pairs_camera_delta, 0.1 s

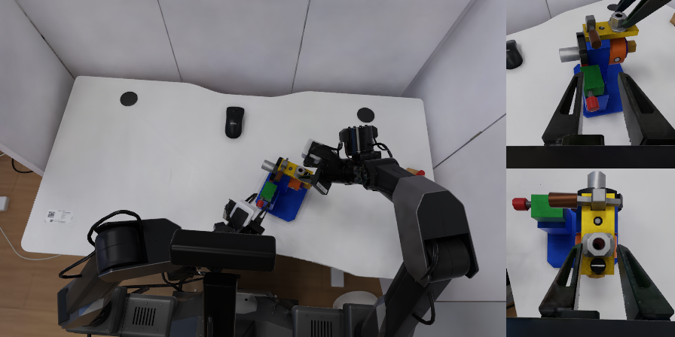R 134 7 848, -60 1 80, 44 -83 34, 33. L 17 83 808, 56 -62 55, 81 54 -21, 33. Camera 947, 1 -38 -93

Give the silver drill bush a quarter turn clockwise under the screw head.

R: position x=-6 y=-3 z=-3 rotation rx=-3.9 ry=+7.4 rz=-3.5 | L: position x=+0 y=+0 z=+0 grip=+1
